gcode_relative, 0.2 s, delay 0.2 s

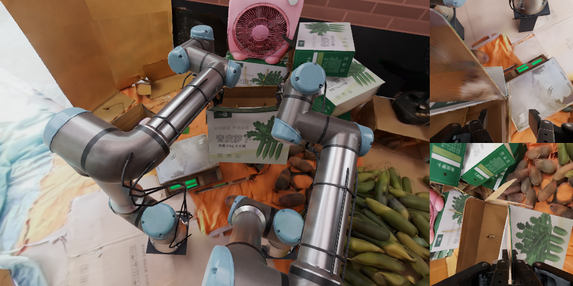R 389 -188 585, 50 -6 -86, -85 -19 -49, 5. L 449 82 479, -21 -7 -97, 9 99 -9, 61. Camera -195 43 1211, 54 0 -84, 4 -100 2

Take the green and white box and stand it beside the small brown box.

T1 G91 G1 X-0.1 Y0.2 Z-0.3 A0.0 B0.0 C0.0 S0.4
T2 G91 G1 X0.0 Y0.0 Z0.0 A0.0 B0.2 C0.1 S5.7
